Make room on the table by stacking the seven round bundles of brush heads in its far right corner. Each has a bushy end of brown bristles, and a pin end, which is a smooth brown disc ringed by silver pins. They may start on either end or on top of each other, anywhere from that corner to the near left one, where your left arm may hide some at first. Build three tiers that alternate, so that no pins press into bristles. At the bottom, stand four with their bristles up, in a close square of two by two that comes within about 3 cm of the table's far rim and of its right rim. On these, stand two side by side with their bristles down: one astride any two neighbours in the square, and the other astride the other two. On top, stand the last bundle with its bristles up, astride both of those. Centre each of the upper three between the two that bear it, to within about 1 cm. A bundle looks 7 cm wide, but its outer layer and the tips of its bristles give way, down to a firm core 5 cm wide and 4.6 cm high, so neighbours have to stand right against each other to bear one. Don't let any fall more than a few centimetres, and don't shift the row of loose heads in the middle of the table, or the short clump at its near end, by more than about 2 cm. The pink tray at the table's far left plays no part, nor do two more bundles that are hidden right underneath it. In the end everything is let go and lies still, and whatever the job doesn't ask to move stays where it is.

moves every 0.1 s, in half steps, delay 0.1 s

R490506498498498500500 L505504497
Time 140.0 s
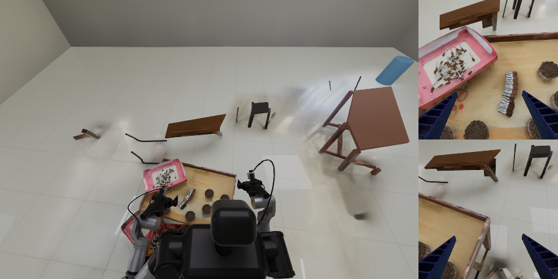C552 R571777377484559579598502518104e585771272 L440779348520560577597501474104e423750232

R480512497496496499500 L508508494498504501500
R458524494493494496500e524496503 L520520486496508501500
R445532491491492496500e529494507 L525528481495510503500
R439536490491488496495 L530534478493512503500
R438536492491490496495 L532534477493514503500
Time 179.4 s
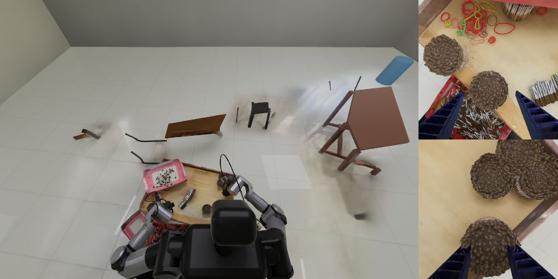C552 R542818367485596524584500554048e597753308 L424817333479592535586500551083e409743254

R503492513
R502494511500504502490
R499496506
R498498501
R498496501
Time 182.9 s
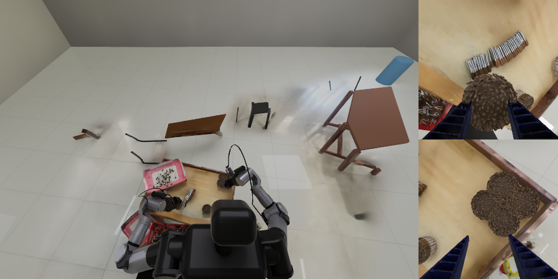C552 R541804377461588528585522549065e601751307 L456812341540587529568451554049e412748259

R480482473502506535500 L559476520496500462490
R481482475502506535500e514536440 L557476521496498462490
R480482473502506535500e508536438 L559476520498498465490
R478482472502508537505 L559476520498498465490
R480482473502506535505 L559476518496498462490
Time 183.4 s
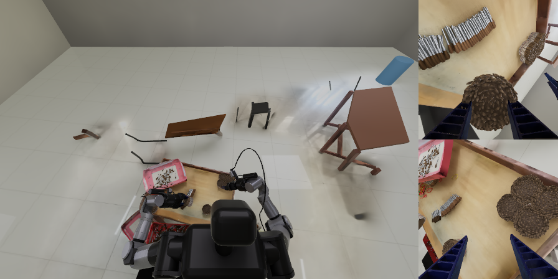C552 R534799370435569532575549545070e605758293 L472805345568569527548432556049e418754264

R480484473502506535505 L559476518496498462490
R479482475502506535500 L559476520496500462490
R480484473500506535500 L559476520496500464490
R479482475502508535500 L559478518496498464490
R479482475502508537505 L562478514496500462490
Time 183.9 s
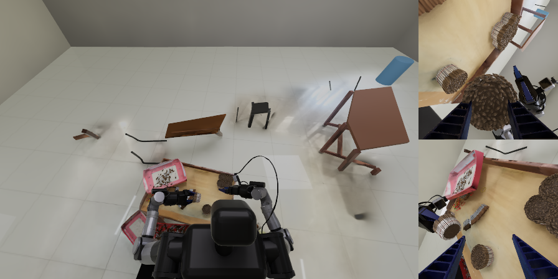C552 R527793363418543537557570543074e604765279 L488798350587542526521421558049e426761270

R480482473500506537505 L562478514494500462490
R493496486498504518500 L535488510497500479490
R494498488498504516500 L531490509498500483490
R489488485501506523500 L539482511497500477490
R490496483499506520500 L539484509497500477490
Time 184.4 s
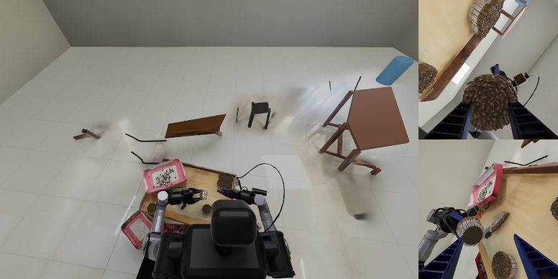C552 R523789358411522541540582542078e599768269 L500794353595520525501420560049e435765275

R496498491499502512500 L521494505499500487490
R496498493500502510505 L518494504498500489490
R494496492502502511505 L519490505499500487490
R496498491500502510500e509498490 L519490505499500487490
R497500493498502508500e514496493 L515492506500500490490
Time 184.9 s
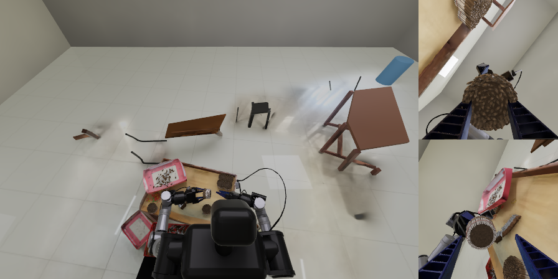C552 R521786356410511543531585542083e595770265 L505792354596509525492422562049e440767278

R496506491499502506500 L513494505500500492490
R496502493499502506500 L511494505499500494490
R497500495499500506500 L509494504499500494490
R497500495501500506500e511496498 L510494502499500494490
R499500496e513496497 L510494502499500494490
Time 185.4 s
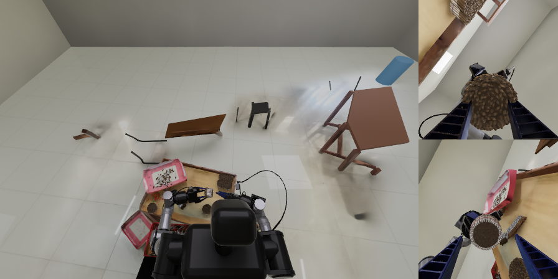C552 R520786355410506544526587542083e596770263 L508791355597504524488423562049e443767280

R497504493500500502500 L507494504
R499502496 L503496503
hold
hold
hold
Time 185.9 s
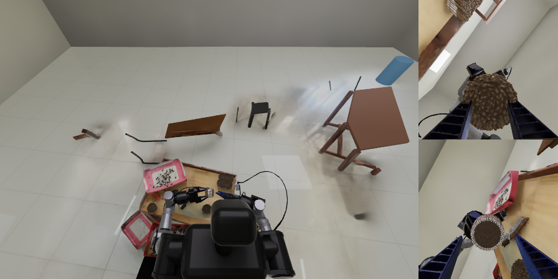C552 R520786354410505544525587542083e596770263 L509790355597503524486423562049e444768280

R490504500
R479504501
R456506502
R442508503500500502500
R446506502499500504491
R456508502500500502491e500500516
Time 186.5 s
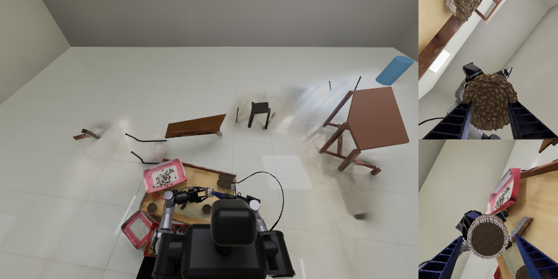C552 R510788355410504544524588541079e593770264 L509790355597502524486423562049e444768280

R475504502500500500468e517496516
R490504498500498498473
R498500500502500500475
R500500502500500500487
R498500501500500500488e517496508 Le489496502
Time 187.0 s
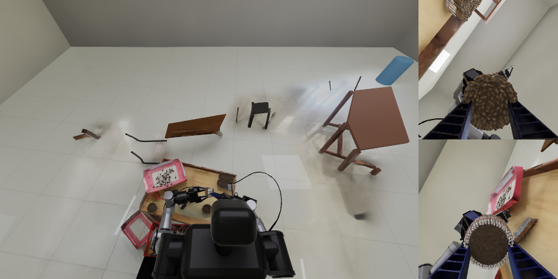C552 R507789355410504544524588541050e593770266 L509790356597502525486423562049e444768280

R498500500500500500488e519494508 Le487496501
L500502498500500500514
L500500498500500498512
L498500500500500498532
L493504503500500500525
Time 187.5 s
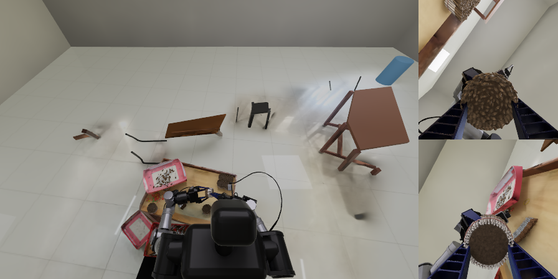C552 R506789355410504544524588542050e596769267 L509790355597501524485423562070e442767281

R516496502 L483506502500500502513
R529492499e531490501 L473508502
R537496507500500490490e546484506 L452512503500498502500
R537506511499500479490 L437516504501498506500
R527508518499502471490 L431518498500498518500
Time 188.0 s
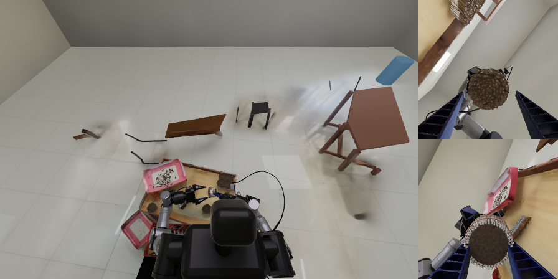C552 R514789357411511544531586540050e603766269 L500793355597504524488422562083e438765281

R519514523497502467490 L431516494498496526500
R513512524498500465490 L431516488499496531500
R515514526498500465490 L431518486501498533500
R513512524500498465490 L431516486501498533500
R515516524498500465490 L433516487501496533500
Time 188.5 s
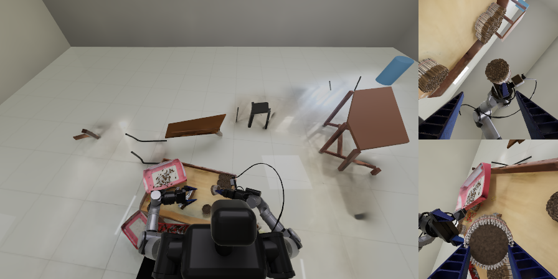C552 R520795363421542545559572536050e613759281 L481797353591531527508423563083e426759275

R515514526498500465490 L433516487500496535500
R515514526498500465490 L434516485500498535500
R515514526496500464490 L434516485500498535500
R513514524496500466490 L433516487501498533500
R516516526497500467490 L433514487501498533500
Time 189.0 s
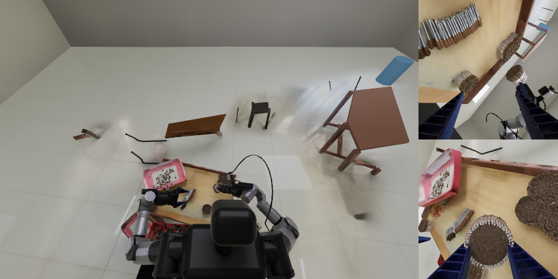C552 R525800370441568544581549532050e609755294 L464802350575559529530430564083e415752268

R516518526496500464490 L431516486498496534500
R516518528496502464490e456486556 L434516485498498534500
R514518528496502464490e453486551 L434516485501498533500
R517520524496502464490 L434514485501498533500
R518518527496500464490 L434516483498498534500
